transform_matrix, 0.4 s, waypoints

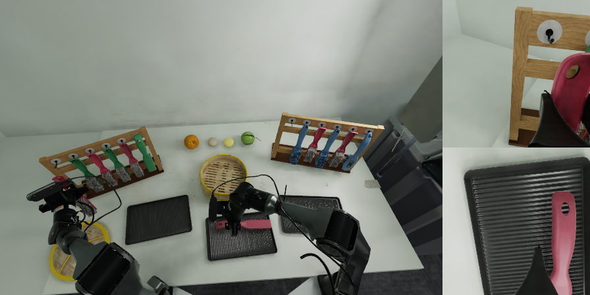R 220 46 109, 0 17 -98, 100 -4 -1, 46. L 333 610 256, 85 46 -24, 48 -88 3, 28. Camera -71 74 926, 62 -2 -79, -6 -100 -2
right matrix: 0.045 0.999 0.000 0.220 0.984 -0.044 0.173 0.046 0.173 -0.008 -0.985 0.109; gripper: 0.046
left matrix: 0.200 0.482 0.853 0.333 0.138 -0.876 0.462 0.610 0.970 0.026 -0.242 0.256; gripper: 0.028

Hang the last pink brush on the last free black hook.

right matrix: 0.011 1.000 -0.005 0.217 0.996 -0.010 0.094 0.054 0.094 -0.006 -0.996 0.094; gripper: 0.047
left matrix: 0.188 0.404 0.895 0.342 0.087 -0.915 0.394 0.623 0.978 0.004 -0.207 0.263; gripper: 0.012
